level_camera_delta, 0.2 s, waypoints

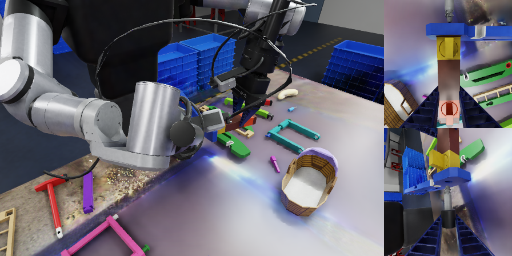R -14 386 481, 22 61 76, 28 71 -65, 24. L 131 383 543, -24 97 -10, -40 0 92, 32. Camera 550, 0 60 80, 100 0 0

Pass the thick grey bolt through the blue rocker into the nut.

R500499499500500500476 L500500500500500500468
